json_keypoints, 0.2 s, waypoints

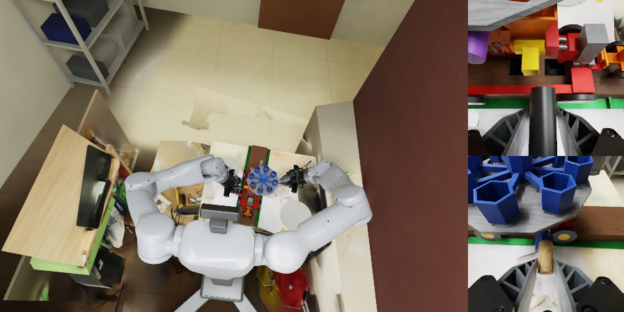R 406 -248 103, 6 70 -71, 100 -9 0, 15. L 351 -34 60, -4 -50 -87, -100 8 0, 28. Camera -155 -47 1355, 48 3 -88, 10 -99 2
{"right": {"points": [398.5, -331.9, 187.8, 388.4, -246.0, 102.8, 423.4, -249.0, 102.8]}, "left": {"points": [356.1, 25.2, 164.5, 327.2, -32.4, 60.5, 375.2, -36.5, 60.5]}}

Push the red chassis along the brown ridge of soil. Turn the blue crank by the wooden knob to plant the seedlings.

{"right": {"points": [392.7, -331.2, 187.0, 387.5, -245.7, 101.9, 413.3, -248.0, 102.0]}, "left": {"points": [350.4, 25.6, 164.6, 326.5, -32.4, 60.5, 365.3, -35.8, 60.8]}}
